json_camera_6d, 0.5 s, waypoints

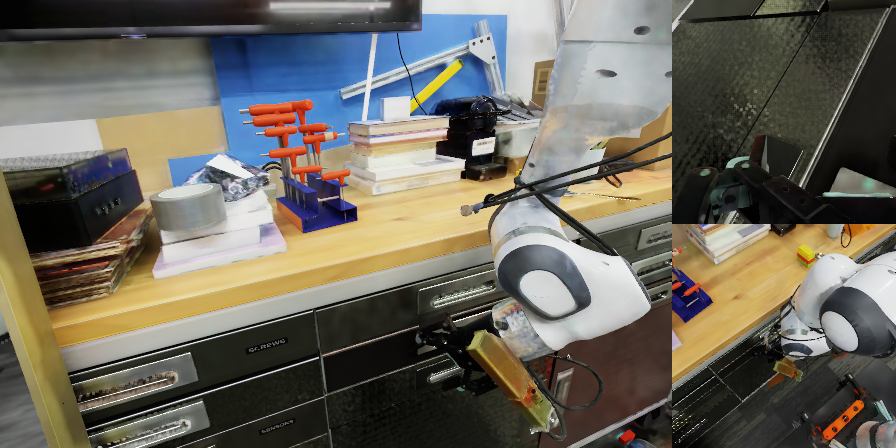R 165 264 596, -62 57 54, -66 -75 4, 88. Camera 576, -8 -94 -34
{"arm": {"position": [0.165, 0.264, 0.596], "rotation": [-0.431, 0.331, -0.839, -0.660, -0.750, 0.043], "gripper": 0.088}}

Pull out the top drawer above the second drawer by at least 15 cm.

{"arm": {"position": [0.189, 0.239, 0.579], "rotation": [-0.455, 0.337, -0.824, -0.642, -0.766, 0.041], "gripper": 0.088}}
